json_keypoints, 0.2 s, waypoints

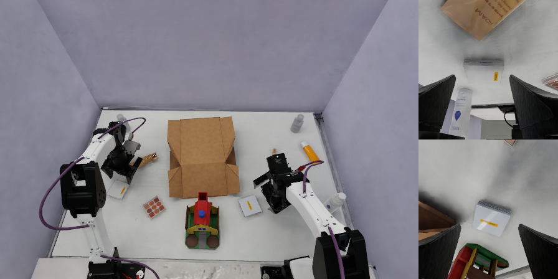R 269 -229 79, 28 -2 -96, -82 -52 -23, 86. L 353 356 43, -5 5 -100, -31 -95 -3, 84. Camera -86 -35 980, 56 2 -83, 2 -100 -1
{"right": {"points": [234.6, -226.2, 193.8, 312.1, -201.4, 90.9, 225.2, -256.9, 66.7]}, "left": {"points": [358.7, 350.1, 162.8, 337.0, 306.8, 41.3, 368.9, 405.9, 44.9]}}

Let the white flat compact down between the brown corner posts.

{"right": {"points": [242.9, -239.4, 202.7, 317.7, -202.5, 101.4, 225.1, -245.8, 72.8]}, "left": {"points": [356.5, 350.6, 161.7, 334.0, 307.0, 40.4, 365.6, 406.5, 43.7]}}
